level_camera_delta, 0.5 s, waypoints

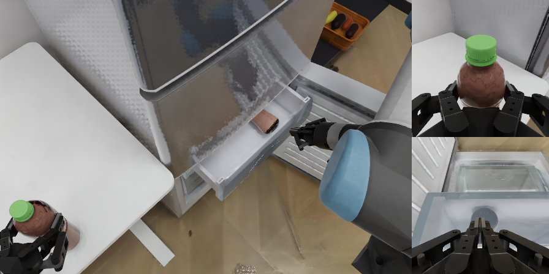R 271 938 503, -47 73 49, -72 0 -69, 1. L -292 613 152, 0 47 88, 100 0 0, 60. Camera 757, 0 89 46, 100 0 0

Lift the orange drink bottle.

R470503530509500509499 L511471498500500498460
